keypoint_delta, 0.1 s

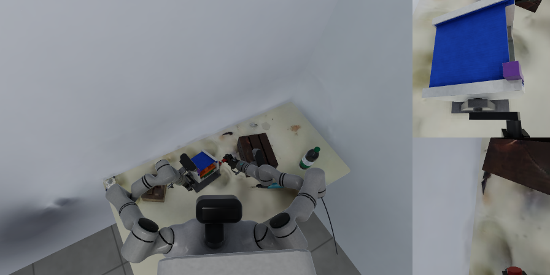R 132 1171 615, -47 64 60, 39 77 -51, 18. L -71 1150 455, 24 95 19, 62 0 -79, 18. Camera 1287, 1 84 54, 100 -2 0

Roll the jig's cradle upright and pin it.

R500500500506513490492487508 L502509498489500513511500485
